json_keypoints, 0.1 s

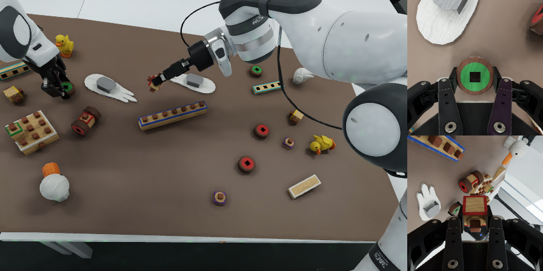R 534 39 146, -35 82 -46, -70 9 70, 32. L 569 320 25, 4 -24 -97, -99 -13 -1, 52. Camera 8 11 714, 52 -15 -84, -2 -99 16
{"right": {"points": [575.3, -58.9, 200.6, 551.7, 36.8, 127.4, 515.3, 41.7, 163.8]}, "left": {"points": [564.4, 349.1, 140.9, 533.2, 315.3, 24.4, 604.6, 324.7, 24.8]}}

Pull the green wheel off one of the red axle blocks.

{"right": {"points": [575.3, -58.9, 200.6, 540.8, 38.3, 138.5, 526.6, 40.2, 152.6]}, "left": {"points": [567.5, 349.2, 132.0, 555.1, 318.4, 15.6, 586.7, 321.5, 15.8]}}
